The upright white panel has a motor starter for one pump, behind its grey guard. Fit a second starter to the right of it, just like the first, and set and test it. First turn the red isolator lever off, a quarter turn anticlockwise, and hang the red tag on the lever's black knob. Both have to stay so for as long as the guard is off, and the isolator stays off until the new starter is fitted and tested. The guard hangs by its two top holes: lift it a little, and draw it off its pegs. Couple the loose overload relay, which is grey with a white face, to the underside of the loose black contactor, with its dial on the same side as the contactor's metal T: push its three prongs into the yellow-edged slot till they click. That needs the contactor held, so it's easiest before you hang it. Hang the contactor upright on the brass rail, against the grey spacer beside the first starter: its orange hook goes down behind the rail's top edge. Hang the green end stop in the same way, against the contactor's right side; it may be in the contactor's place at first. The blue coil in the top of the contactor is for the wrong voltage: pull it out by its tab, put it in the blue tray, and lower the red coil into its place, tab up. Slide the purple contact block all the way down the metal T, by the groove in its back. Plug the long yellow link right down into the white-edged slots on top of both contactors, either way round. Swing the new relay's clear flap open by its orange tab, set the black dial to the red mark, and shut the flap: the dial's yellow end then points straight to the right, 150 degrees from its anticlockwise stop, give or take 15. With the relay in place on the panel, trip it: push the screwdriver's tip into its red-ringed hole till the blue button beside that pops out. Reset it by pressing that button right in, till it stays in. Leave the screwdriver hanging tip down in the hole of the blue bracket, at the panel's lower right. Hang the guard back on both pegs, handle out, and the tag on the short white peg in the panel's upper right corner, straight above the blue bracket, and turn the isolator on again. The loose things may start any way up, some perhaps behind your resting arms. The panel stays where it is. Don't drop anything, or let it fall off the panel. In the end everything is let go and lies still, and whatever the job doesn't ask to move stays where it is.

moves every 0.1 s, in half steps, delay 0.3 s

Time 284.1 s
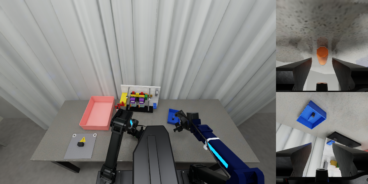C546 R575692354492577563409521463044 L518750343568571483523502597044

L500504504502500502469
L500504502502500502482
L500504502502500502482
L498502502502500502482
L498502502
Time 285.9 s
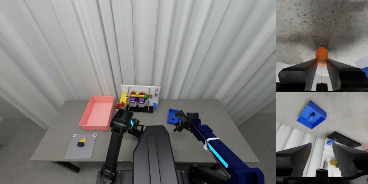C546 R575692354492577563409521463044 L518746344566574486521501598019

L497472532485458490490
L499470532485458490490
L497470534485458488490
L496472536485458486490
L496470536486458484490
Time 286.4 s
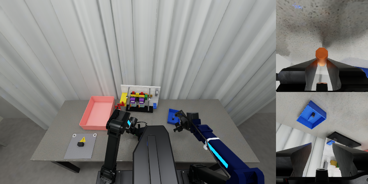C546 R575692354492577563409521463044 L515741351568573500488512599019

L496470536486460482490
L496468536486460480490
L495468534486460480490
L497466534486462478490
L496466536486462476490
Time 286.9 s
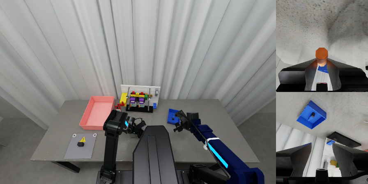C546 R575692354492577563409521463044 L512738357570570514460523589019

L494468536486462476490
L494466536488462477490
L494466538489464475490
L494464538489466473490
L492464535489466471490
